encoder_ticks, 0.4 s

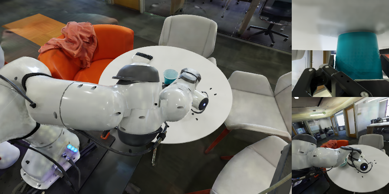R joints -74 84 48 -84 21 138 -125, 656 -224 42, 59 70 -41, -77 64 0, 80. Camera -67 -420 756, 58 29 -76, 45 -89 0
1205,3003,2594,1092,2283,3614,621,80

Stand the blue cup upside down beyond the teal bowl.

1191,2928,2597,1027,2281,3622,642,80
